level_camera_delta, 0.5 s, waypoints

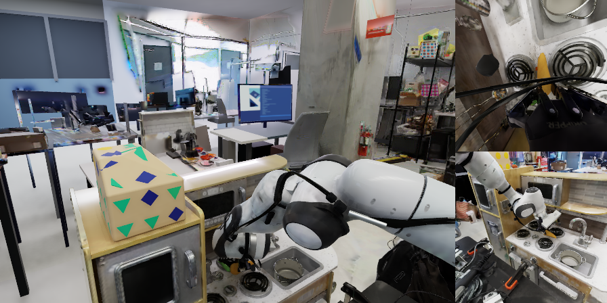R 46 744 918, -12 94 33, 35 35 -87, 29. Camera 864, 0 27 96, 100 0 0

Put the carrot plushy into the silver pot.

R531448458498499501471
